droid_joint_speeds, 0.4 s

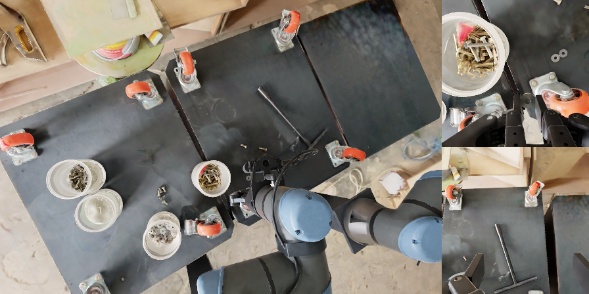R joints -72 -53 -112 -76 82 16, 370 -339 561, 50 2 -86, -1 -100 -3, 88. L joints -107 -84 -139 -47 90 3, 287 57 186, -1 0 -100, -35 -94 0, 18. Camera 456 212 829, -3 -23 -97, -43 -87 22

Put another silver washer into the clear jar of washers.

[0.00, 0.00, 0.00, 0.00, 0.00, 0.00, 0.00, 0.91, 0.28, -0.20, -0.08, 0.00, 0.91, 1.00]
